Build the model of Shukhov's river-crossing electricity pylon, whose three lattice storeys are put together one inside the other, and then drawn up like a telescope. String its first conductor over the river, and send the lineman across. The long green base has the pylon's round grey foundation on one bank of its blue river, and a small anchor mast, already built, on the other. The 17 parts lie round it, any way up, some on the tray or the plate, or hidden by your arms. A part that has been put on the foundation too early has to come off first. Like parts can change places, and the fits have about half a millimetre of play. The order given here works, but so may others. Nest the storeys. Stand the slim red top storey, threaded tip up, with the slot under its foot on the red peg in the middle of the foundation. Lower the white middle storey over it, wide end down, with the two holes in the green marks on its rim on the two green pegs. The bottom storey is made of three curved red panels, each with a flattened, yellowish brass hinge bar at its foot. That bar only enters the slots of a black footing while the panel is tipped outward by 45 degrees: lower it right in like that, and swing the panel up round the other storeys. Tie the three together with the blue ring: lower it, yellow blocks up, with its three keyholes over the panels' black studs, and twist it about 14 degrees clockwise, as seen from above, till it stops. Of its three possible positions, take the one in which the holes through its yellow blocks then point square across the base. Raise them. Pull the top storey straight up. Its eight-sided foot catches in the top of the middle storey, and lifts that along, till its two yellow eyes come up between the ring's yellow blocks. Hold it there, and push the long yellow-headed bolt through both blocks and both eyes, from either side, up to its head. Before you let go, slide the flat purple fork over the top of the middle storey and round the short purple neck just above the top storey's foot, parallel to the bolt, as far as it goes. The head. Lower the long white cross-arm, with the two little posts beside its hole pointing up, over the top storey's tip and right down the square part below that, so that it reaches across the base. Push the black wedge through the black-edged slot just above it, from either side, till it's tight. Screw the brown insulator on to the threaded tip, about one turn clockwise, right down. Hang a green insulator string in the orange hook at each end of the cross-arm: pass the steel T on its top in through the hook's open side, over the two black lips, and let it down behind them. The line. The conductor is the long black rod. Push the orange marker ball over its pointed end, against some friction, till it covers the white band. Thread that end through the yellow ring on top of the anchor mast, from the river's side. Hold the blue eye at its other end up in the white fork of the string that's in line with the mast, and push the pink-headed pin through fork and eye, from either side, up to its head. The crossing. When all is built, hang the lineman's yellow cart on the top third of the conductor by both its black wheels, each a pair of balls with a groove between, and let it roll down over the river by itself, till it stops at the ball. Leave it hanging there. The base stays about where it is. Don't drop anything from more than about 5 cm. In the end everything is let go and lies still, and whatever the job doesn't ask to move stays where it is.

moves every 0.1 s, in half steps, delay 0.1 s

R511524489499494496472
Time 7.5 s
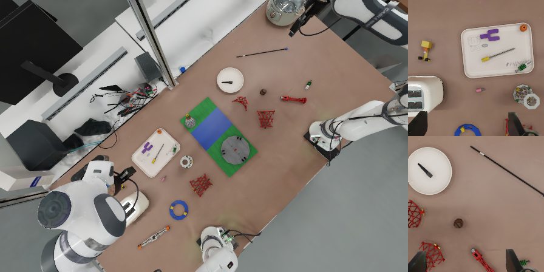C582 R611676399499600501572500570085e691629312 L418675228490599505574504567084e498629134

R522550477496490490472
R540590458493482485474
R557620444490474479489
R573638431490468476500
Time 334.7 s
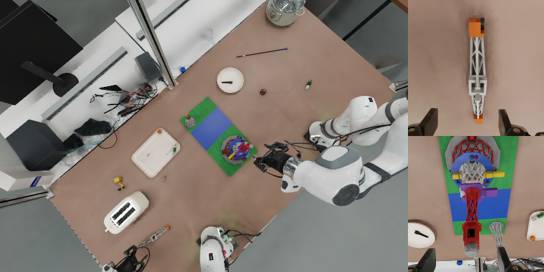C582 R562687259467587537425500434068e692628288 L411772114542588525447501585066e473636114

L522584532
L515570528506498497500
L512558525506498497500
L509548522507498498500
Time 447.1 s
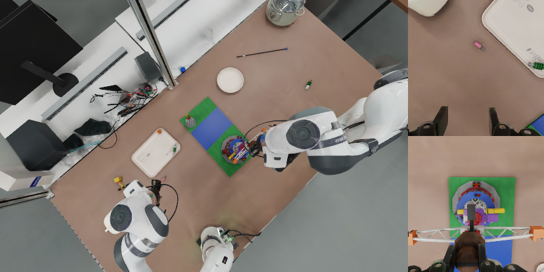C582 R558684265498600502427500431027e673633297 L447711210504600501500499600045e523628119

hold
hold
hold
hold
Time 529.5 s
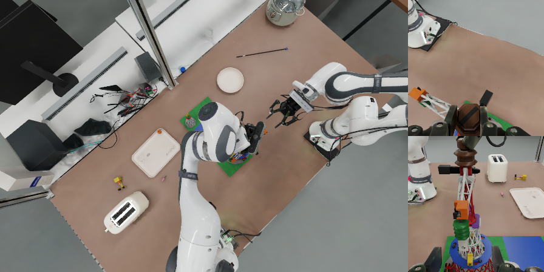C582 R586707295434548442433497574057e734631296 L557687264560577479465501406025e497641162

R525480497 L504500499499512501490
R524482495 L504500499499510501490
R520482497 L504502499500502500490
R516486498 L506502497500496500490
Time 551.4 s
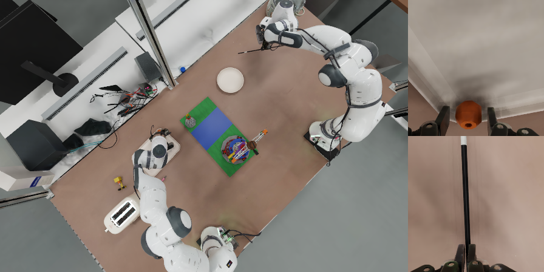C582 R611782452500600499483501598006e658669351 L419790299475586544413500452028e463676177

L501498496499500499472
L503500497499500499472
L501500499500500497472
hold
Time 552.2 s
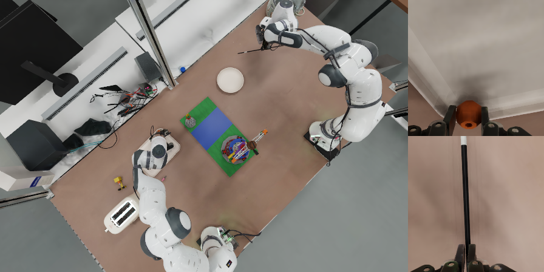C582 R611782452500600499483501598006e658669351 L419790298476587543413500451028e462676176

hold
hold
hold
hold
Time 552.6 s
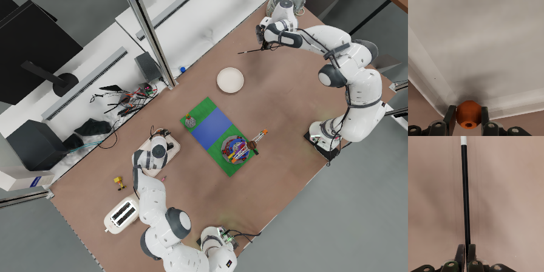C582 R611782452501600499483501598006e658669351 L419790298476587544413500452028e462675176

R494484477 L501476501
R491468455497502503495 L501450501
R483440417496504504495 L510424501500496500490
R481416384494506506495 L517406500499492499490
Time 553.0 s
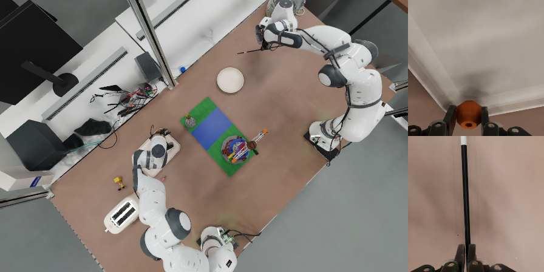C582 R609780450500600499483501598006e658666349 L420786299477587544413501451028e463673175

R482398355493506507495 L540402499499486496490
R488390338493506507495 L561402500497480492490
R493392332493506507495 L586398503497472486490
R499396332493506507495 L602392507497464480490
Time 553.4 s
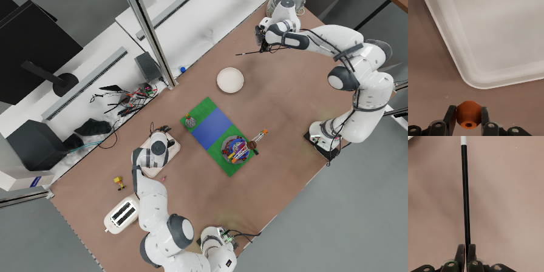C582 R603766434497600497485503599006e661655340 L427772301478588542416505446028e467665172

R502402334492506509495 L612384511498462476490
R503406339493506510495 L613378512500462475490
R503408342493508510495 L611376512500464472490
R502408343494508509495 L606378514501466470490
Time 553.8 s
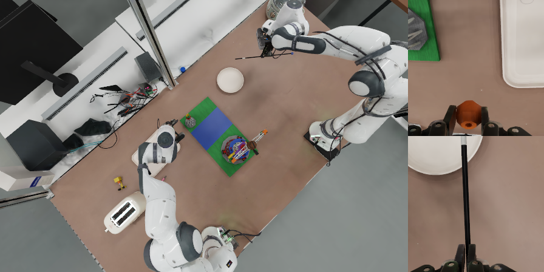C582 R599752415493600494488505599006e670642327 L446755304484592537427515433028e475656170

R500410342493506507495 L604380517502468466490
R498410342494506509495 L601378523504470465490
R498410344493506510495 L598378528505474463490
R499412346493506510495 L595376531505476460490
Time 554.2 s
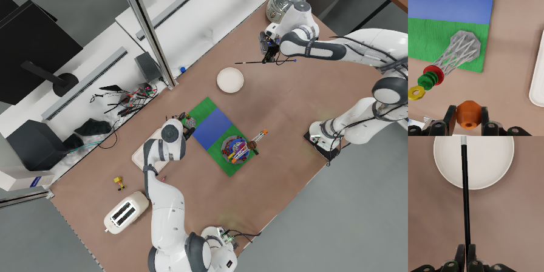C582 R595738396490599492490507599006e680633317 L465737306498593536439527425028e480650167

R501412347493506510495 L592374534505480457490
R501412347494506509495 L591374535505482455490
R498410344494506509495 L591372535506486453490
R498408342494506509495 L590372537508488452490
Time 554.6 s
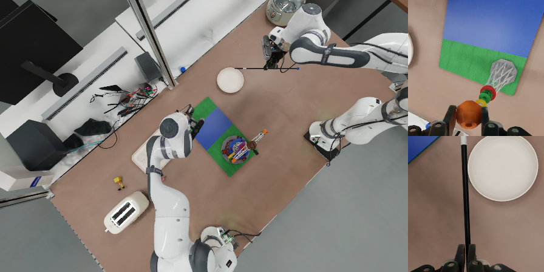C582 R592723376486599490493510599006e691628309 L484719309517591537451540423028e483647165

R496406340493506510495 L590372537508494449490
R496404340493506510495 L591372538508496449490
R496404340493506510495 L591372541509502448490
R493406340493506510495 L591374547511506446490
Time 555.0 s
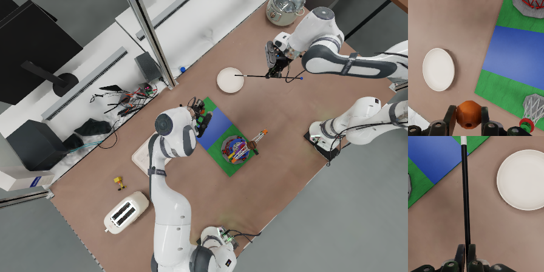C582 R587708355483598488495512599006e702626302 L502701311539583539461553425028e483647165

R493406340493506510495 L591376550510512443490
R492408342492506511495 L586378552512516442490
R491414352492506511495 L574388553513518446490
R489418364490506510495 L564400554512518450490
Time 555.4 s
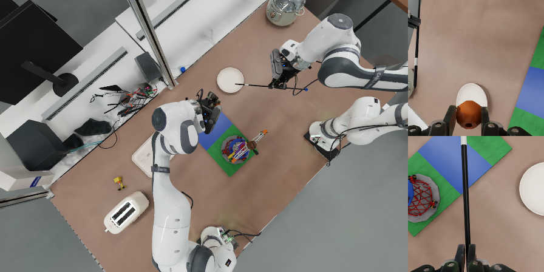C582 R584693334479597488498512599006e710626297 L520682313562569538469565431028e482650168

R491434388489504509495 L549420550509514459490
R493446410489504509495 L536436549507512465490
R496468441490502507495 L512460542505504474490
R501484462490502504495 L494478538504500482490
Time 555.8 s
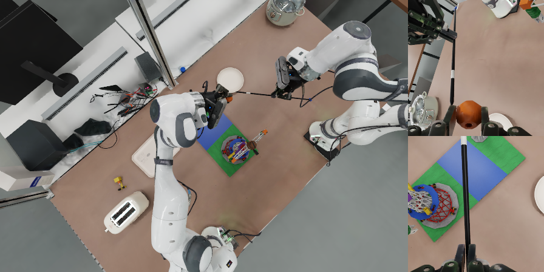C582 R582684321476596487499513599006e714626294 L530672316575557533473572436028e482656174

R504494473492502503495 L479492533503496489490
R505498477492500503495 L475498526501494493490
R504498479492500503495 L476498524500494494490
R504498479492500503495 L478498523500494494490
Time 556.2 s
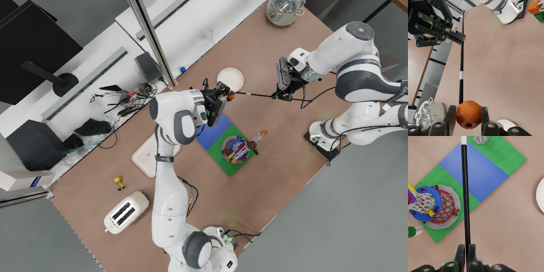C582 R582684320476596487499514599006e714626294 L530671317577555533475574437028e482659177

R504498482492500503495 L479500522500494494490
R505498486 L485502519499496496490
R506500491 L492502511
R507502496 L497500506
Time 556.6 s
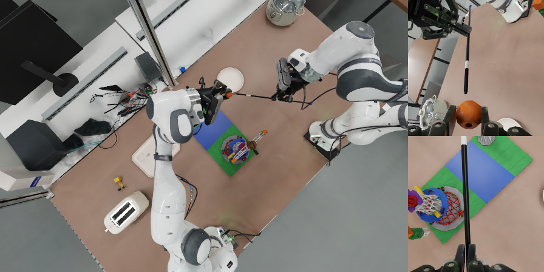C582 R582683318475595484500517599006e714626294 L528671320578552535478575437028e481660178

R506504500
R504506501
R503504503 L497502497
L496504496
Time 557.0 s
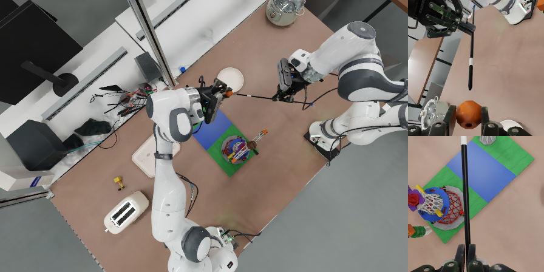C582 R583683318475595483500517598006e715627294 L528670321578551535479575437028e482662179

L496506496
L496504496
L497504497
L499502496
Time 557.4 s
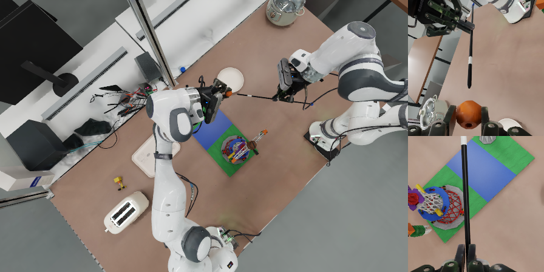C582 R583683318475595483500518598006e715627294 L528671321578552535479574436028e482662179

L500500497
hold
hold
hold
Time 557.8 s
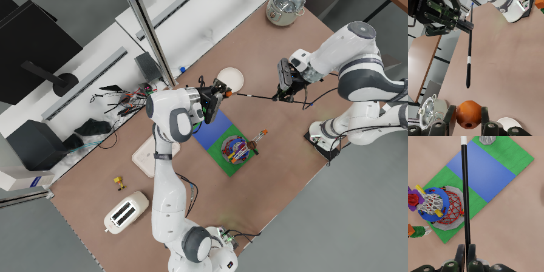C582 R583683318475595483500517598006e715627294 L527670320577553535478574436028e482661179

L501504499
L501504499
L501504499
hold
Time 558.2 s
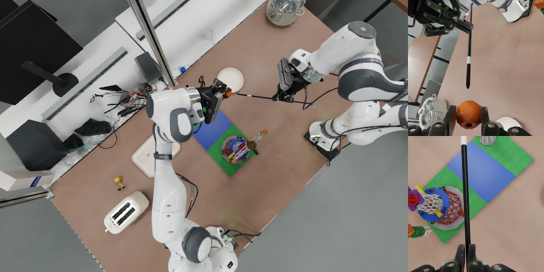C582 R583683318474595483499517599006e715627294 L528671320577553535478574436028e482661179

hold
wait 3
L506496497
L510494496
L517492494500498497490
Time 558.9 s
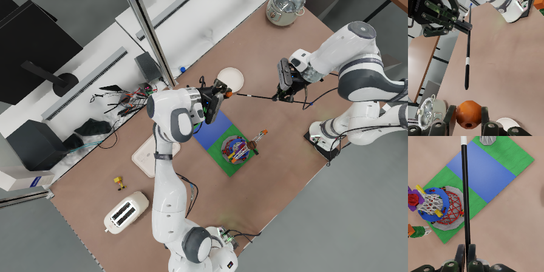C582 R583683318474595483499517599006e715627294 L528671320577554534477573436028e482661179

L518490495
L517490497
L518492495501498493490
L520492497501498493490
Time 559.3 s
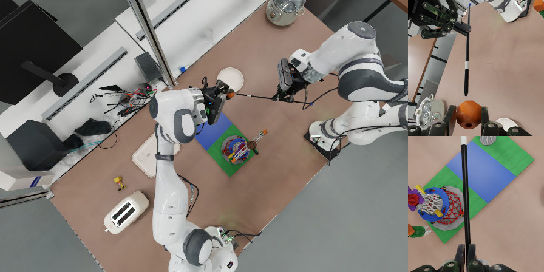C582 R583683318474595483499517599006e715627294 L530671319576555535477573436028e482659178

L518492498501500493490
L516488498501500493490
L511486500503500491490
L510484501503500491490
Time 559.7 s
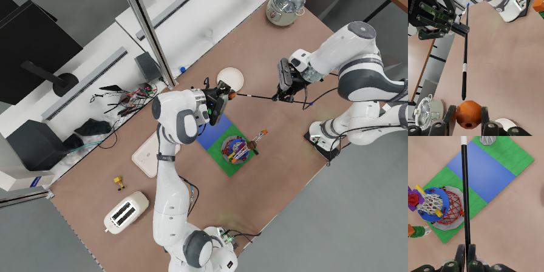C582 R583683318474595483499517599006e715627294 L531672319576555535476573435028e482658177

L507484501501500490490
L507484501501500490490
L507488501501500493490
L504492501
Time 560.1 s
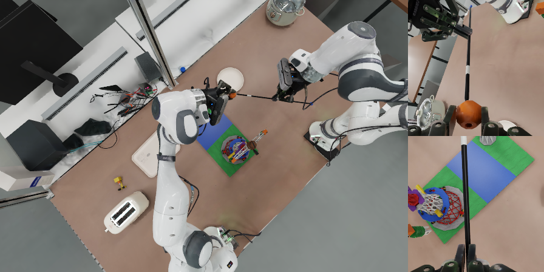C582 R583683318474595483499517599006e715627294 L532670319577553535478573436028e482658177

L504496501
hold
hold
hold
